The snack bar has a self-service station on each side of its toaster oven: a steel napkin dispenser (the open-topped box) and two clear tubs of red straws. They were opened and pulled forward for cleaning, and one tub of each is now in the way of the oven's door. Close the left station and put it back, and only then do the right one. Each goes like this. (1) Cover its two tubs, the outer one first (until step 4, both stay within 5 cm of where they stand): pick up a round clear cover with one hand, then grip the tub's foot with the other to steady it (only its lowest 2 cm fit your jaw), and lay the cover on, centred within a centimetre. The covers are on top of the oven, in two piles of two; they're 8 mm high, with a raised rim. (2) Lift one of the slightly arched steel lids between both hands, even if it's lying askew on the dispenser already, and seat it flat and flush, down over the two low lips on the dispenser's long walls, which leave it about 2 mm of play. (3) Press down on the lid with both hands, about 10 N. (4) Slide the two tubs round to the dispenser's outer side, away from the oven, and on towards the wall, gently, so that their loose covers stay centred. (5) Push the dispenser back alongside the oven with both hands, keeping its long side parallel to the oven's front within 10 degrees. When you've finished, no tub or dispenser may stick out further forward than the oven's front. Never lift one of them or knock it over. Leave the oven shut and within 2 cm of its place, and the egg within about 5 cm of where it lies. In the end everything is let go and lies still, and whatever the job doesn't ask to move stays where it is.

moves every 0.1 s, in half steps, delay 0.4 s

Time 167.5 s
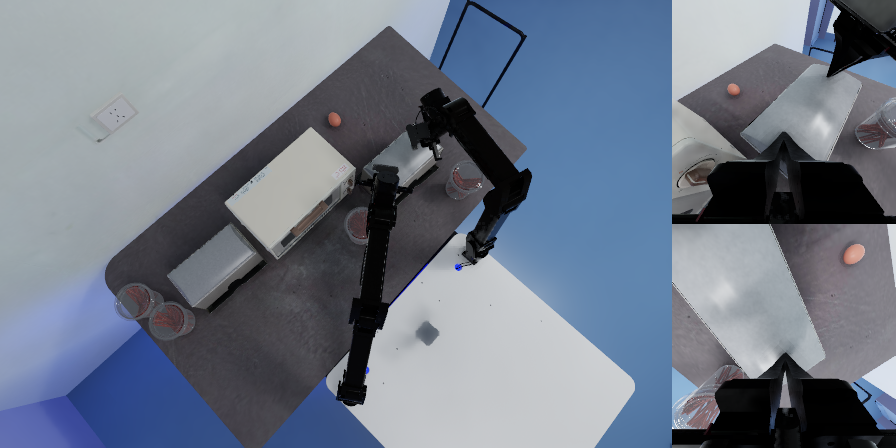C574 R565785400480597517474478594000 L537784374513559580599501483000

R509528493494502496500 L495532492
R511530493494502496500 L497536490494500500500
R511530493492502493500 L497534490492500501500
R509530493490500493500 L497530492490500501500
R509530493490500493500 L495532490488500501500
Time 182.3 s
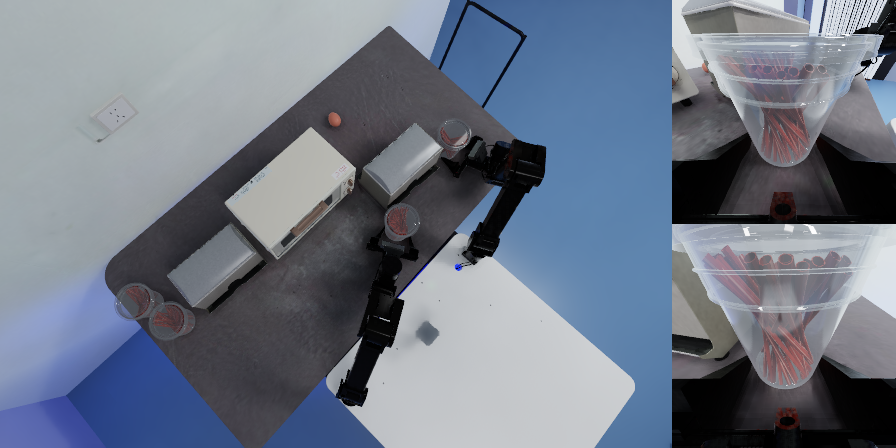C574 R599825417422530555558501581085 L553822337526530592596501472085

R480504551498510498500 L535506515
R473504560500510498500 L540506523498504500490
R482504551500510498500 L533506516
R476504548498510498500 L533506518498506502490
R471504560500512498500 L540506525498506502490
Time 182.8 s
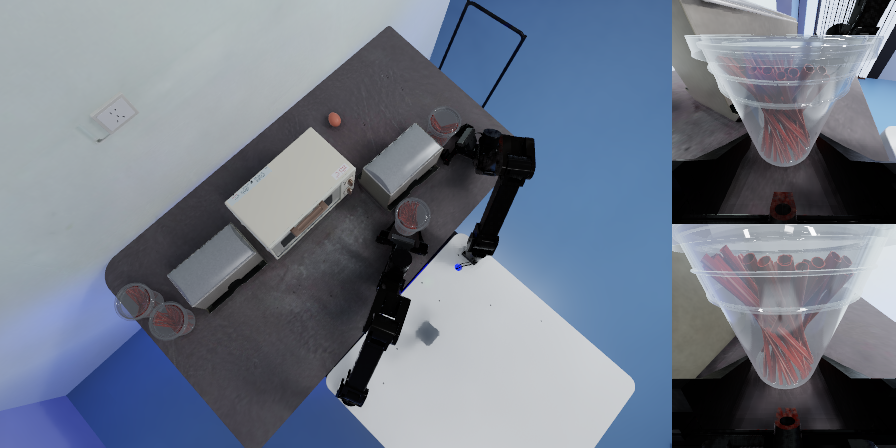C574 R592825427423531556560502580085 L560822342529531591595501470085

R482504551500512498500 L535506517
R474504548500510500500 L535506517
R468504558500510500500 L538506525498506502490
R480504549498512498500 L531506518
R473504546498510498500 L533506518
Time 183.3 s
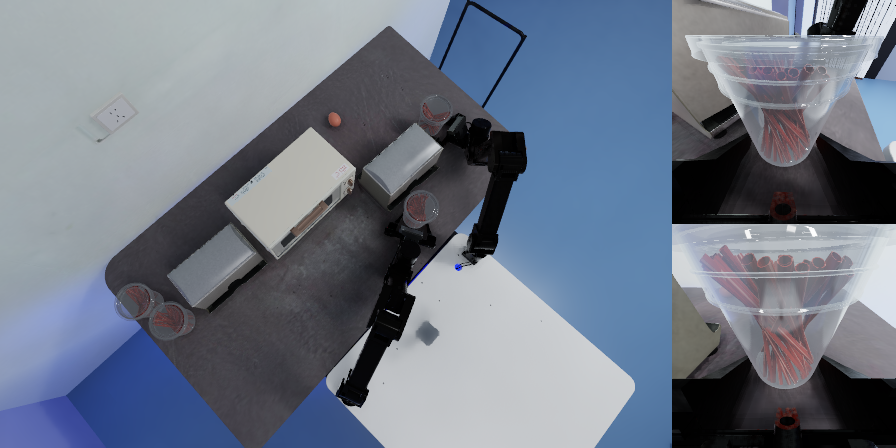C574 R584825438425531559562501578085 L568822348531531590595501467085

R466504556500510498500 L540506525500506500490
R479504547500510498500 L533506516
R475504544500510500500 L533508516
R464504555500512500500 L538506525498504502490
R477504546500512498500 L533506516
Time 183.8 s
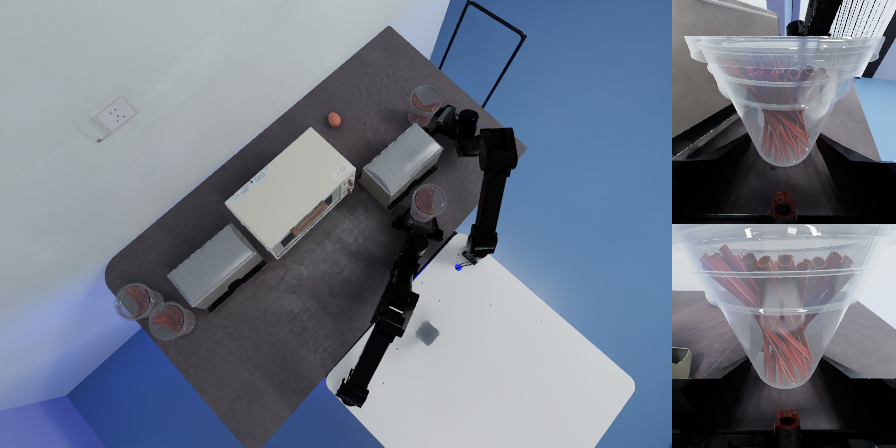C574 R577825449428531562565501576085 L575822354533531589594501465085

R473504544498510498500 L531508518498504502490
R464504553500510500500 L536508525498506502490
R477506544500510500500 L529508516
R475504544500510500500 L531508514
R468504548500510498500 L535508519
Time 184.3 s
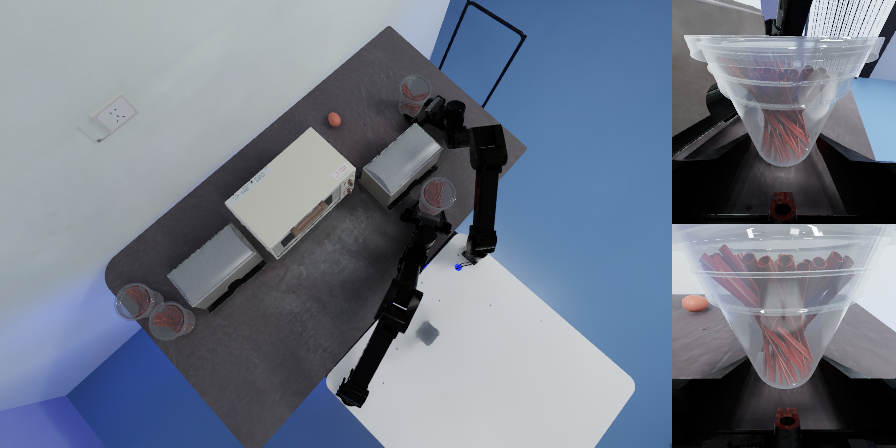C574 R567825458429532563567501575085 L582822360534531589593501464085

R475506540500510498500 L531506514
R480506533500508500500 L525508512498504502490
R484506533500508500500 L523510512
R486506533500510498500 L521508510500504502490
R488506529500510498500 L520510507
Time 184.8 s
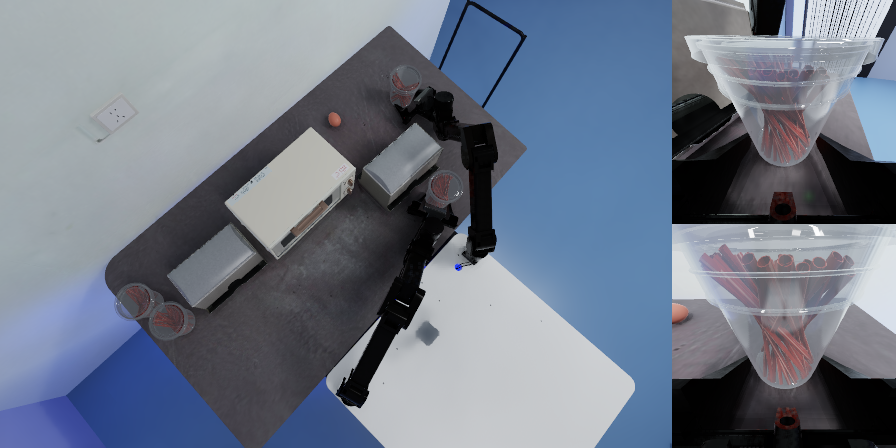C574 R559825467432532566570501572085 L588822365535532588593501462085

R497506520500508500500 L514510503
R497506518500506500500 L512510501
R497506518500506500500 L514510501498504500490
R497506520500508498500 L516508503
R495506520500508498500 L516508503
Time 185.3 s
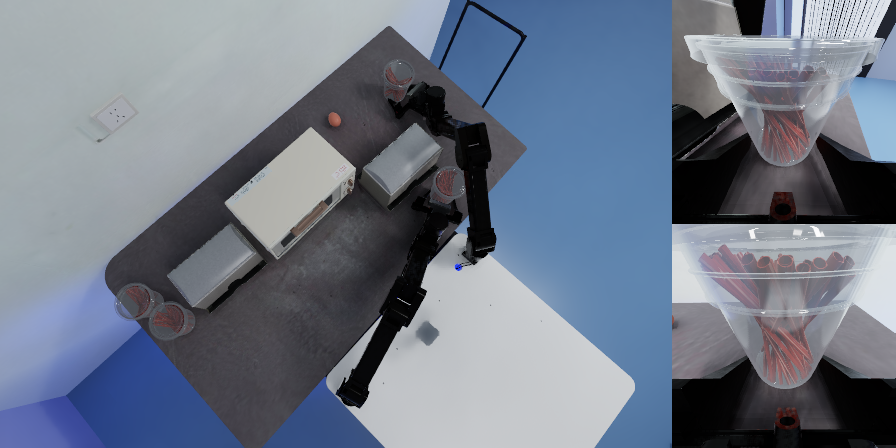C574 R555825472433532567571501570085 L591822368536531588592501462085

R493506520500506500500 L516508503
R497506518500506500500 L514510501
R503506512500506500514 L510510497500504502514
R505506508500506500500 L508510495
R505506508502506500500 L508510495
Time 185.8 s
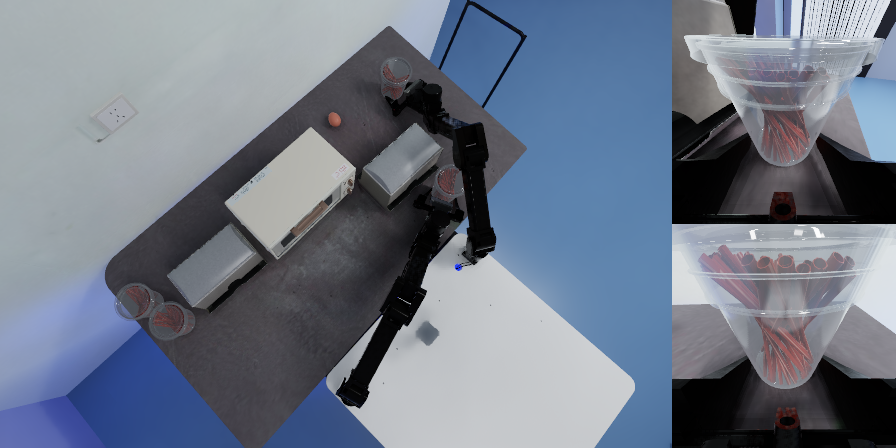C574 R553825475434532568572501569085 L593822370537532588592501461085

R505506508502506498500 L508494501
R505504508502506498500 L510482503506502498500
R504500506 L508484505506502498500
R502498506 L504486504
R502498504 L502488504
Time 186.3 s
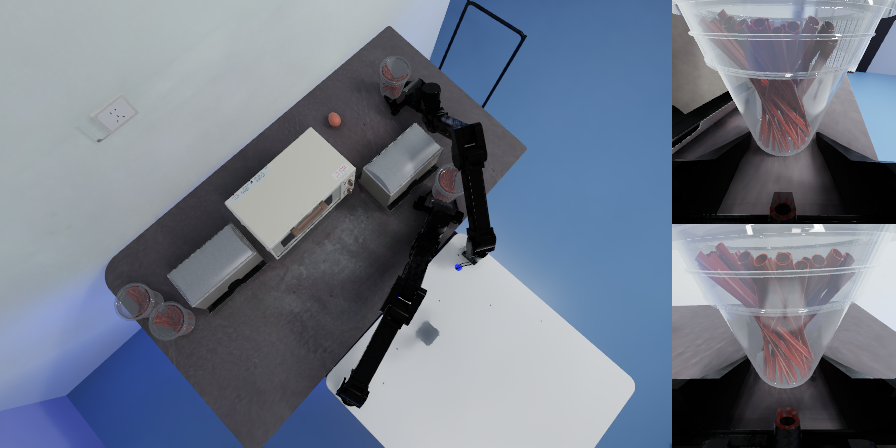C574 R553826476434533568572502569087 L593826369537535586592501460087

L500492502
L500496502
hold
hold
hold
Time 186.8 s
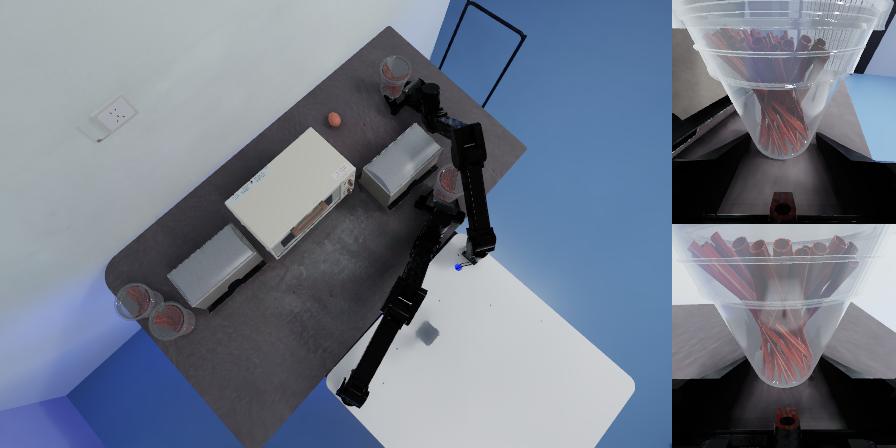C574 R553826476436533569573501568087 L595824369538533586591501460087

hold
R509500489 L493500487
R520500477 L486500473
R533496462 L479492454
R542492453 L476482444
R550484450 L475476438
R548480449 L476470438
R546472449502494500500 L479466458506498502500
